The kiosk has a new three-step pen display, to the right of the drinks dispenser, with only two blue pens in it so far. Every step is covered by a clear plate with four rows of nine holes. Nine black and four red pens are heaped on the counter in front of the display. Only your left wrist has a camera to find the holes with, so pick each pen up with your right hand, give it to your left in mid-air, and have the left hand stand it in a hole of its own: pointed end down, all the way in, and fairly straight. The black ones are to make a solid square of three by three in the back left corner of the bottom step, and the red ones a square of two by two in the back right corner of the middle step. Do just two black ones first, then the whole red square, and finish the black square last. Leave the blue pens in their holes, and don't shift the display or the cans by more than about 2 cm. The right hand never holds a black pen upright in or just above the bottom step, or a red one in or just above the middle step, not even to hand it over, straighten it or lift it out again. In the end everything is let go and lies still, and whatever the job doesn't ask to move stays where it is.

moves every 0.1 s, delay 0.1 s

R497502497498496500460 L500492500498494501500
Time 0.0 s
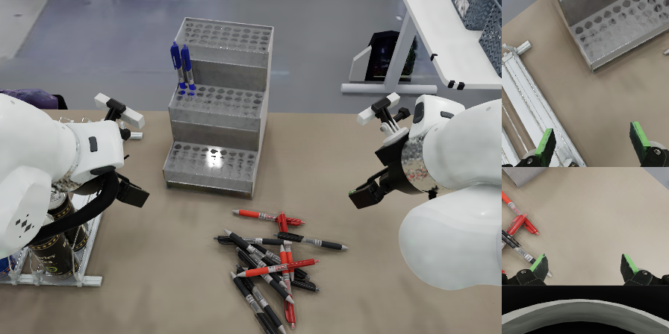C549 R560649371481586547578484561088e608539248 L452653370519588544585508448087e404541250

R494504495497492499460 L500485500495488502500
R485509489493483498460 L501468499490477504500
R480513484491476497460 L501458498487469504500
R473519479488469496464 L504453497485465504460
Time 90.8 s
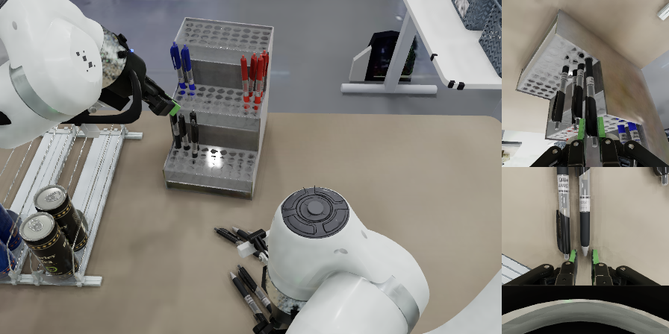C549 R525680315500600499581500558018e595541257 L472638405548581535441500581015e413546277

R497500504
R497500505
R496499506
R497500506
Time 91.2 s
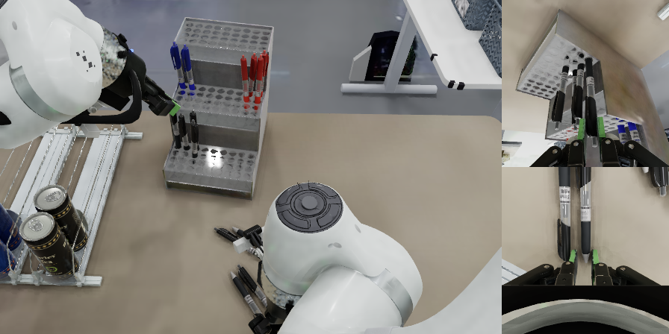C549 R523680317500600499581501558018e594541259 L472638405548581535441500581015e413546277

R497500506
R497500505
R497500505
R497500505
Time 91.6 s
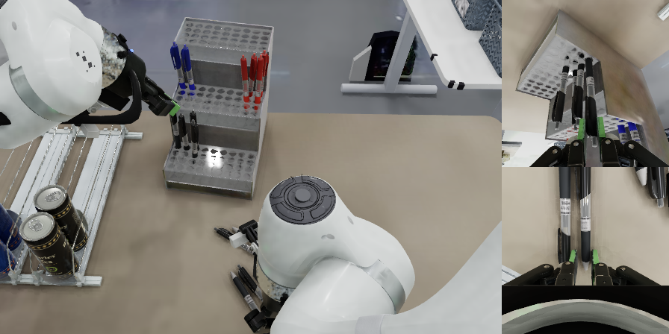C549 R522680319500600499581501558018e593542262 L472638405548581535441500581015e413546277

R498501504
R499501503
R501500502500500500483
R501500501500500500483
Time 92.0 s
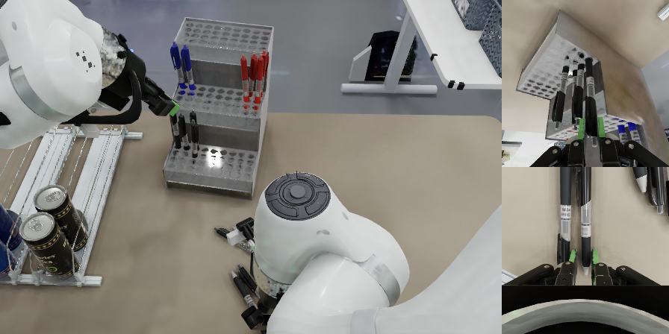C549 R521680320500600499581501558016e592542263 L472638405548581535441500581015e413546277

R501500501500500500486
R500500500500500500491
R500500500500500500491
R500500500500499500491
hold
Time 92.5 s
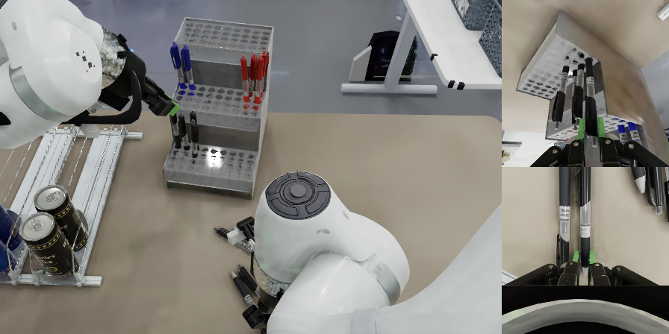C549 R521680320500600499581501558010e592542263 L472638405548581535441500581015e413546277

hold
hold
hold
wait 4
R500495500 L500500500500500500514
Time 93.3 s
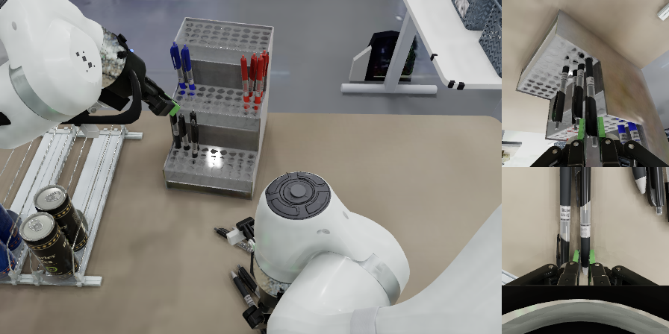C549 R521680320500600499581501559010e593542263 L472638405548581535441500581015e413546277

R500491500 L500500500500500500506
R498480503500498503491 L500500500500500500506
R496472505500496507491
R494470509500493513491 L499497500
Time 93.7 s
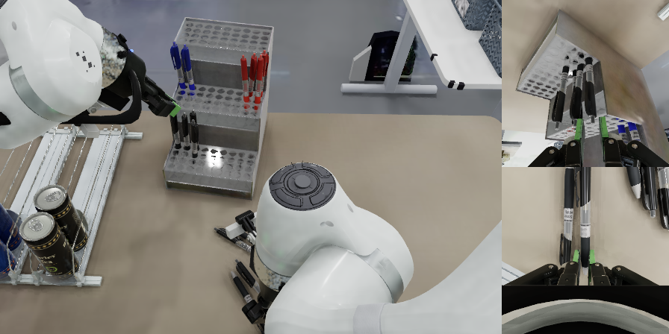C549 R520675322497600499580503560010e594541260 L472638405548581535441500581020e413546277

R491474511501490516491 L498494499
R489478514502489519491 L496485494500500500513
R488479514502489519491 L495478490500500501513
R488478514503489520491 L500473480500501501511
